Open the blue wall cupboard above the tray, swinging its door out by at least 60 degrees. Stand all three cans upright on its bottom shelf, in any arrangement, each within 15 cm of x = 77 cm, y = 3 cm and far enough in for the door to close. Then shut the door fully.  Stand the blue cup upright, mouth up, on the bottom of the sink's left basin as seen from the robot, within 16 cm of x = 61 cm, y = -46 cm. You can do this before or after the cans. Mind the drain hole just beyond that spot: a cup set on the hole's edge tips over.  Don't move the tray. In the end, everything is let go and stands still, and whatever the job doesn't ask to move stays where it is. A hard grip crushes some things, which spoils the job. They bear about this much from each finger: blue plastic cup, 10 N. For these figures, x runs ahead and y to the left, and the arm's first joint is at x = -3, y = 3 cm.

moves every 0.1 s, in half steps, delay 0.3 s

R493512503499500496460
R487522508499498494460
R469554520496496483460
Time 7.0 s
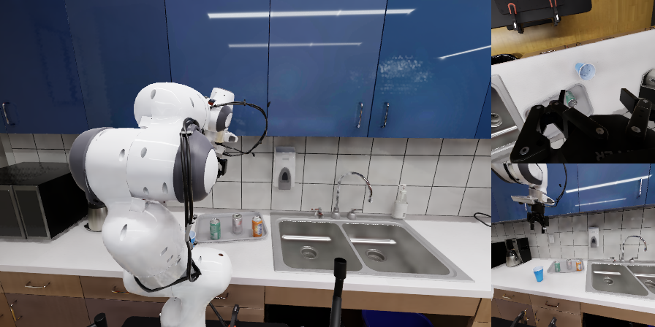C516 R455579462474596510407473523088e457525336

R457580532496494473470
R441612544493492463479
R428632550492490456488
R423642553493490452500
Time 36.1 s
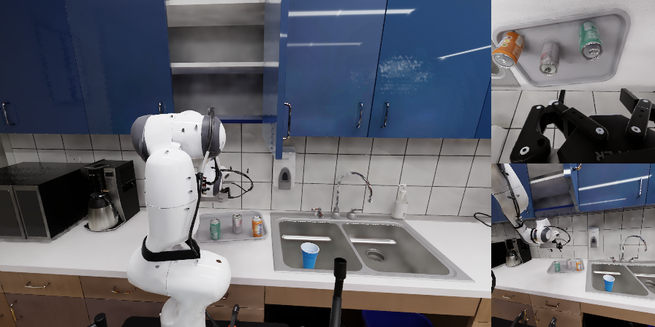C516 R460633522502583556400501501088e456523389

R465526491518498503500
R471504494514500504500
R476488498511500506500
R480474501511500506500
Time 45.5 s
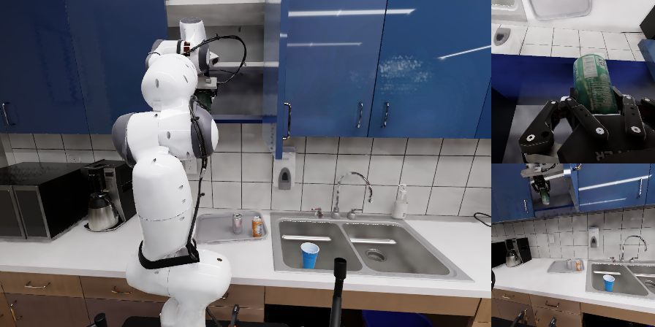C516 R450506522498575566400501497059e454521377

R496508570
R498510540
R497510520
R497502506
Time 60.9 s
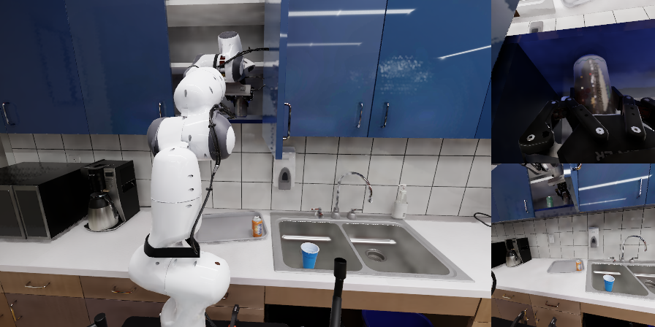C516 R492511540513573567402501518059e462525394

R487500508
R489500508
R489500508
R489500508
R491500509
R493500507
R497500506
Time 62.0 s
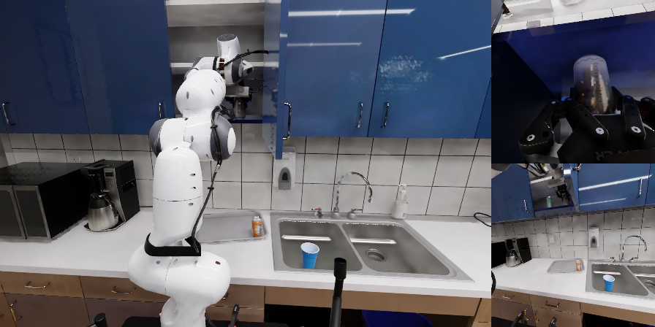C516 R491511542513572568402499519059e462526396

hold
hold
R502500498500500498518
R502498498500500498518
R498498486500500500518
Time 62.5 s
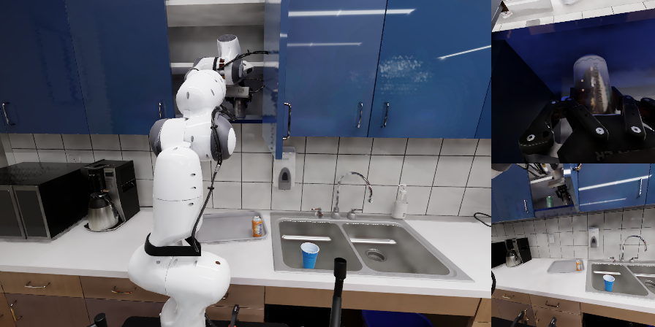C516 R491511542513572568402499519059e462526396

R494502471498500500512
R486502431
R479504396
R471516356
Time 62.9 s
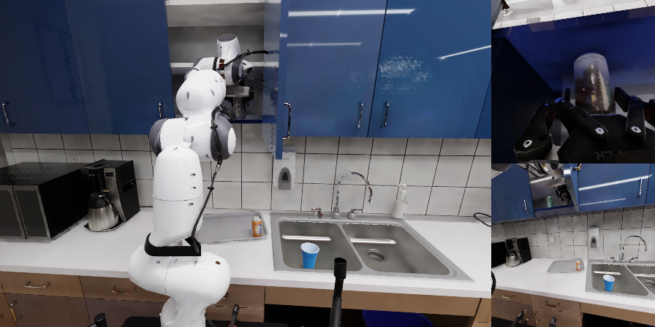C516 R491510542514571569402500520077e462525394

R465528327
R473580338495500503500
R482630360
R496676406495500503500
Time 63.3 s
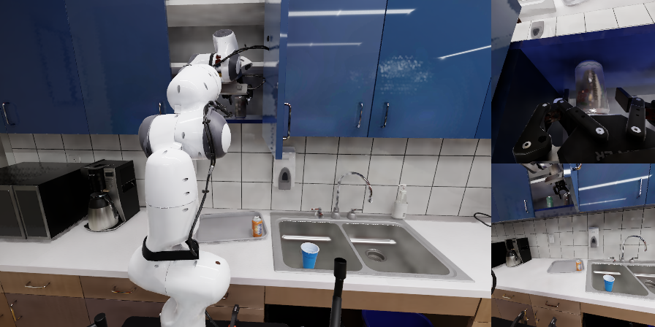C516 R489508532515571569402501521077e459522384

R506702444
R511708469496500501500
R513704484
R511694492496498501511
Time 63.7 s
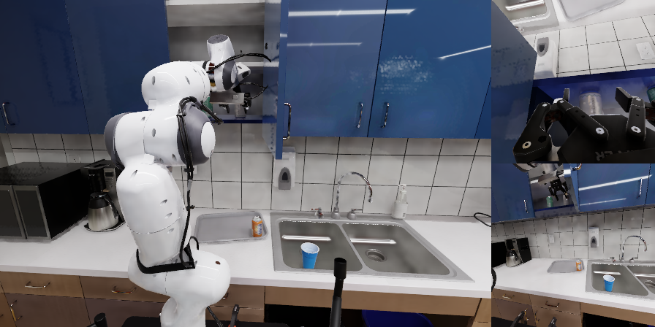C516 R489524515517571568403500523077e453520362

R511684496493498503511
R510678503493498503509
R508672515491498503500
R506672529491496503500
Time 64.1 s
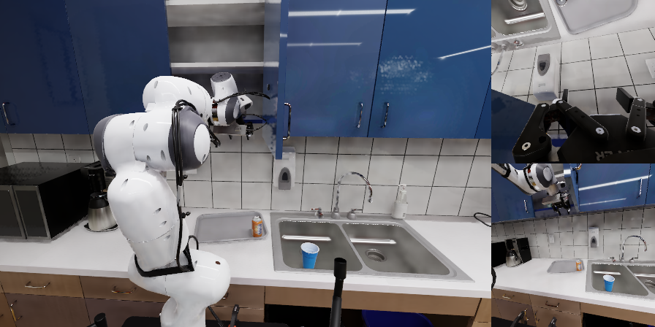C516 R491554515517573566403500525087e452520358

R506672539490496502500
R507672548490496502500
R508672552488496502500
R515670551491498503500
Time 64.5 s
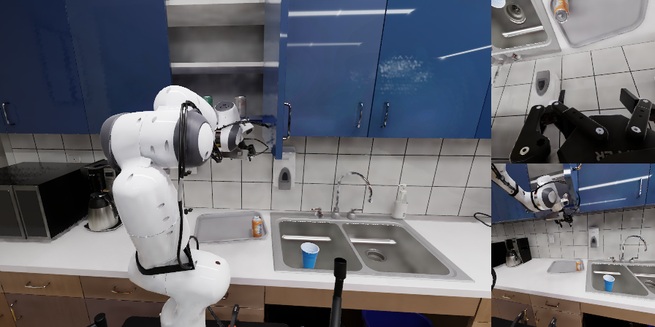C516 R493579518516575564403500525088e454520364

R523670548494500501500
R535670538498502500500
R549670527500504498500
R567668514503508496500
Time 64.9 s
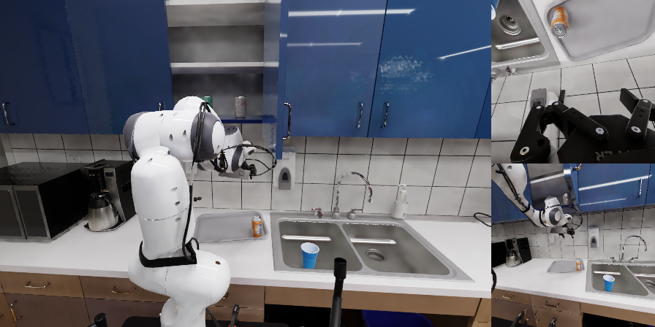C516 R494601523515578561403499525088e458521377

R576664505507510497500
R577650499509512497500
R574636495510512498500
R557602496509510497500
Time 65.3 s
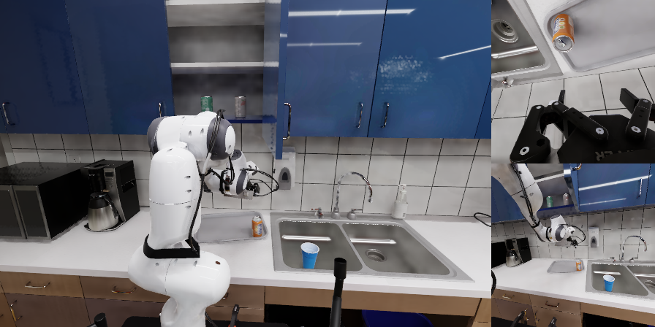C516 R500626527517577562404500527088e463525393

R543574498506508499500
R526540502
R516516504
R511502506
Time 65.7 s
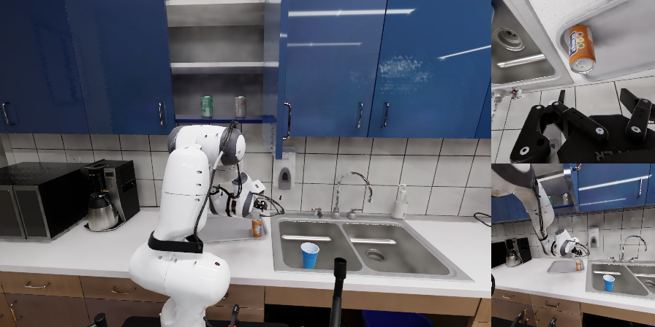C516 R510645525522573565405500532088e469532406

R509498505
R509500505
R508502503
R506504501
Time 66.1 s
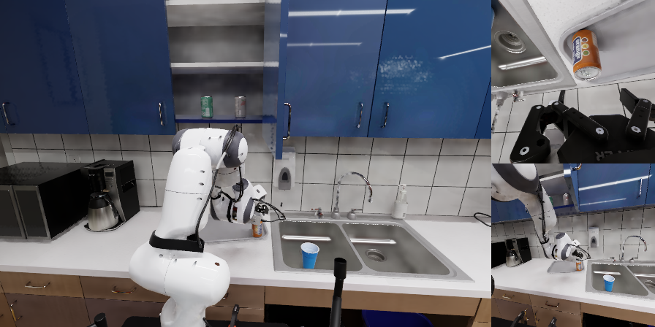C516 R512648525523572565406500533088e471534409

R502506500
R500508500
R498506502
R498504502
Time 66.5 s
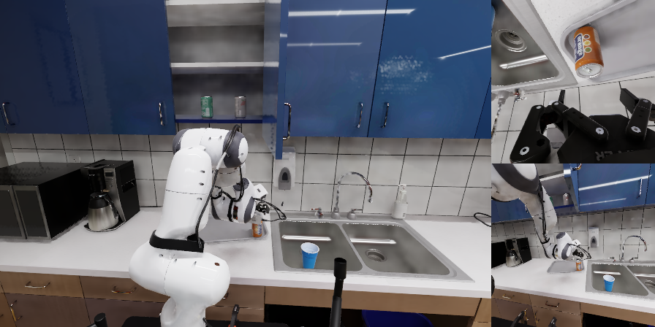C516 R513648526524572566406500534088e471534409

hold
hold
hold
hold
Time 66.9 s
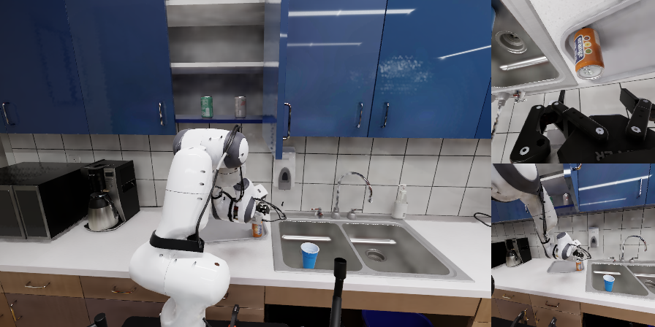C516 R513648526523572565406500534088e471534410

R500510502
R499520504
R502550510
R503576519
R506594525
R507602531
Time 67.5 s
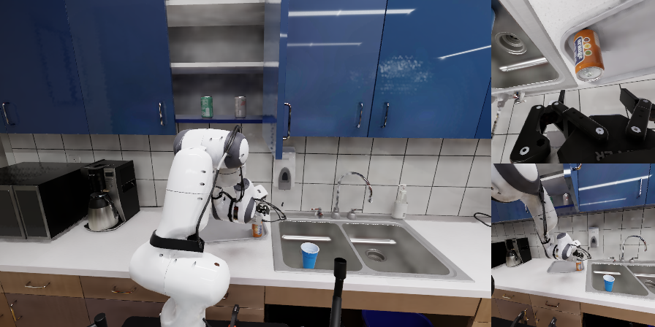C516 R513651526523573564406500534088e472536412

R509592532
R507578531507500497500
R506552527507500497500
R505532523507500497500
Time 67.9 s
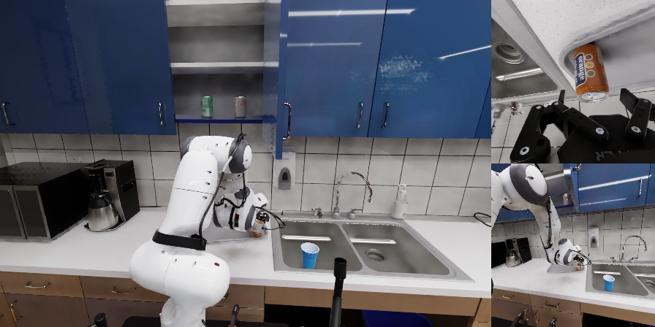C516 R513663527522575563406500534088e474542418

R504512517507500497500
R502498512507500497500
R501492508507500497460
R499490506505500497460
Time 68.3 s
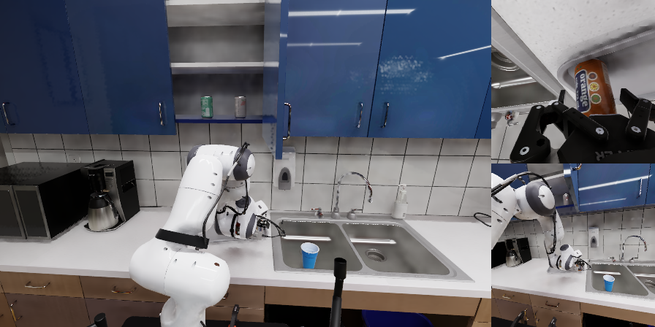C516 R514673530522575563406500534088e477549425

R499492504505500497460
R500492502505500497460
R498480502504500499460
R498468500502500498460
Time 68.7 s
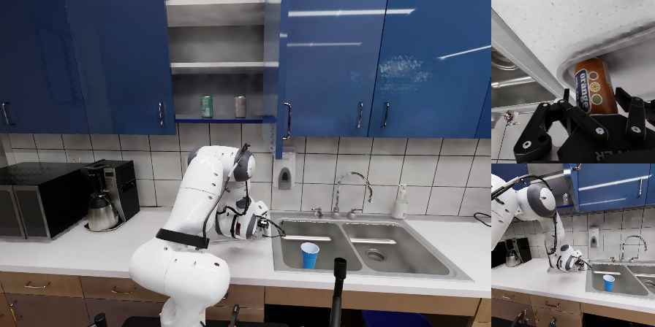C516 R514673531522574563406500534067e477550426

R492428501500498498460
R484388502500496500460
R463346503494494501490
R444320496488492502490
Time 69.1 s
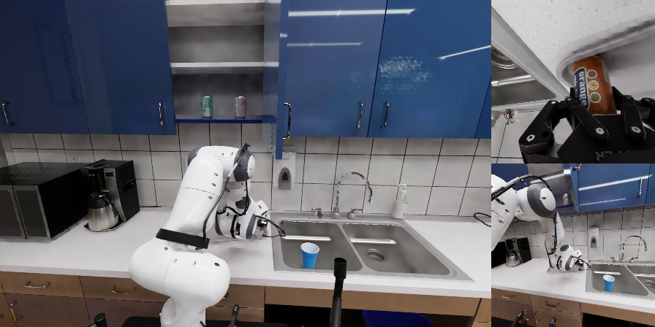C516 R514672531523573564406500534059e477549425

R427308487483490504490
R418306480483488504490
R422310468483488504490
R427318461485490504490
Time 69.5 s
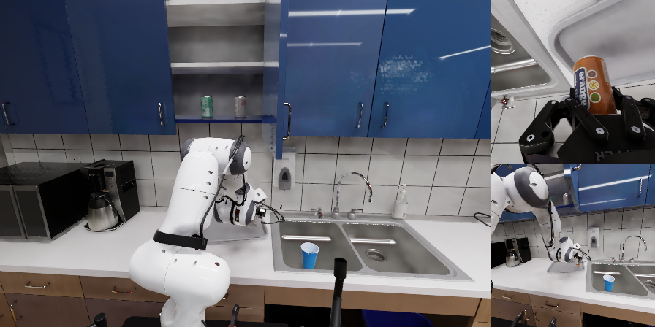C516 R511654536521574564405500531059e473541417

R435322450490490502490
R439324445492492501490
R445326435496492501490
R448326428500492500490
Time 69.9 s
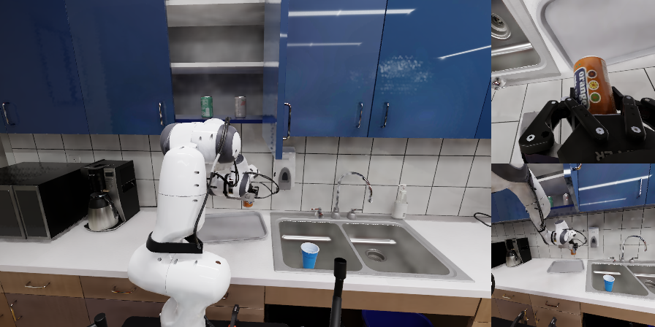C516 R499624536515578561403500525059e464528399

R453328418504494501490
R455330410506494499490
R455334406506492499490
R453334408506492499490
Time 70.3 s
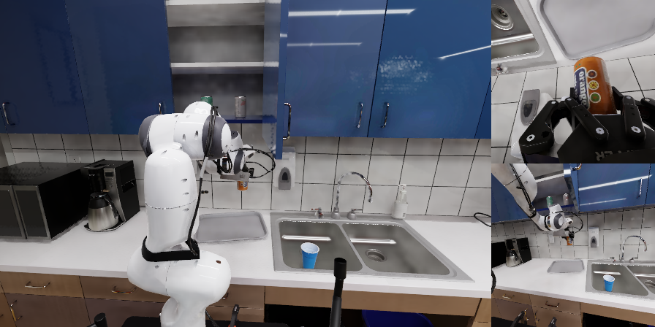C516 R492598531514577562403500523059e459522382

R450334416504490499490
R449332424504490499490
R446328439502488498490
R447326452502488500490
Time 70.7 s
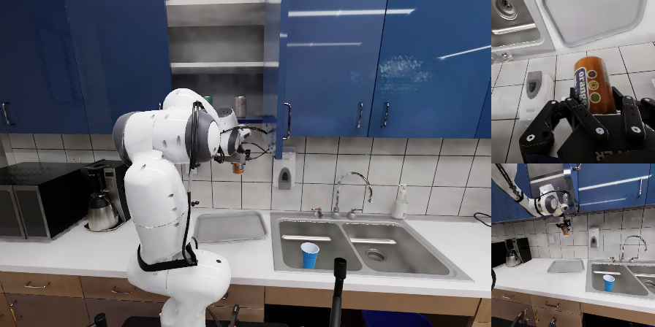C516 R487573521514574566402500522059e455520365

R444324467500486500490
R443324477500484502490
R441324487498484502490
R440324495498484502490
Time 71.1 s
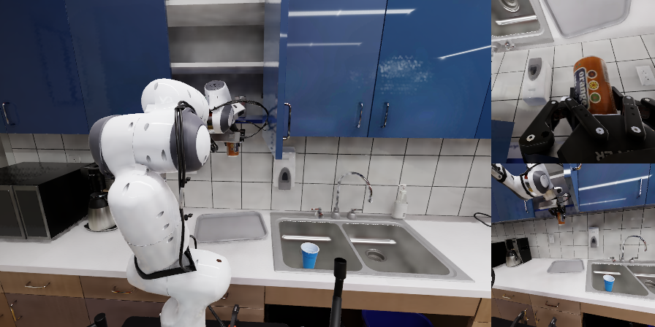C516 R481547513513572568402500519059e452521355

R443334502498484500490
R446346508498484500490
R457384514496486501490
R469414516496486501490
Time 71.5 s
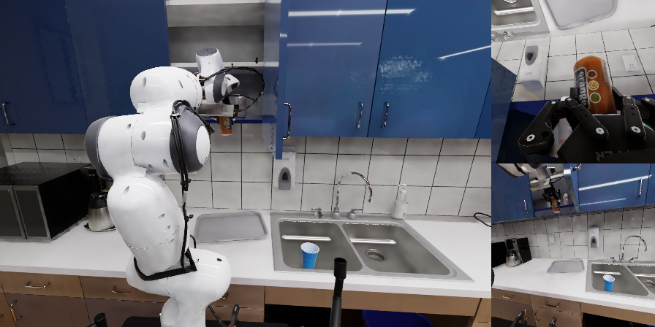C516 R473521510510571569401500515059e452521355

R479450517496488501490
R486472514496490501490
R486486510496490499490
R487490506498490500490
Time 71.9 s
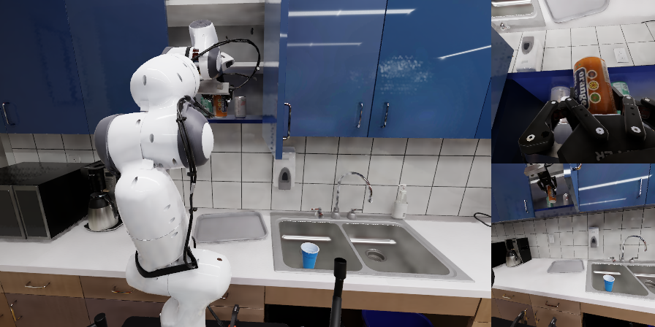C516 R469507510508572569401500512059e453520360

R486490502498490500490
R486490498498492500490
R488492496498494500490
R492494499
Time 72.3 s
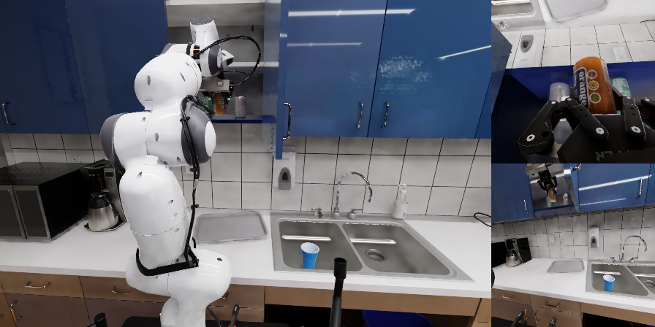C516 R469506512508572569401500512059e454520363

R496498501
hold
hold
hold
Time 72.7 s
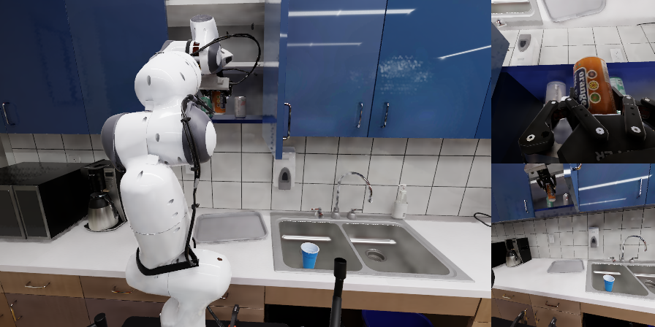C516 R468505511506573569400500509059e454520363

hold
hold
hold
R502500510
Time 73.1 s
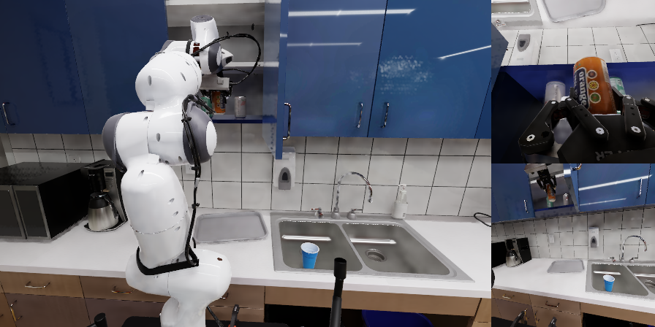C516 R467505512506573568400500508059e454520364

R502502525
R507504562
R510508597
R513508619
R515506632
R513510615
R513512593
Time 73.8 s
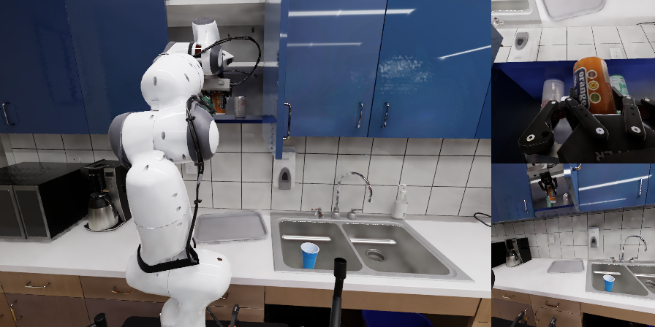C516 R468507520505573568400500507059e455520372

R511512560
R507508533505504497490
R506500517505504497490
R505494507505504497490
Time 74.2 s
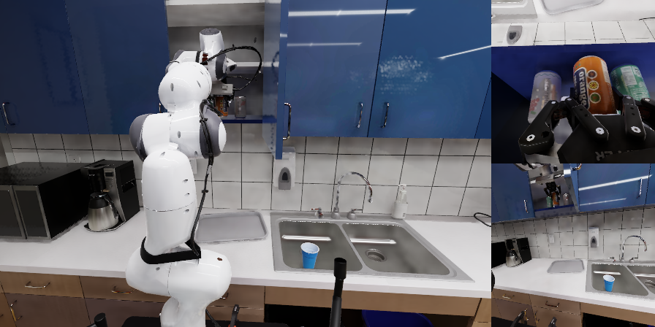C516 R469511533504574567400499507059e457522384

R503492505505504497490
R505492505505504497490
R505492505505504497490
R505494505505504497490
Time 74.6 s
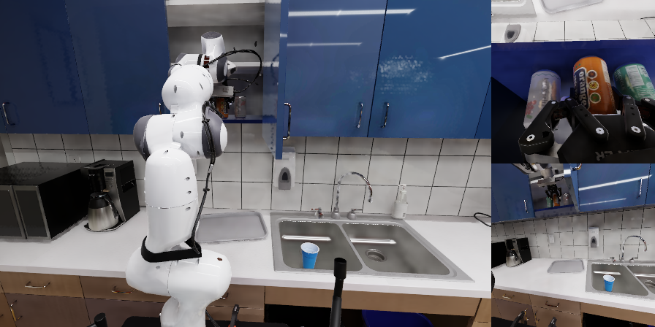C516 R469512536503574567400499507059e458523387

R503494505505504497490
hold
hold
R500504498
R500506498
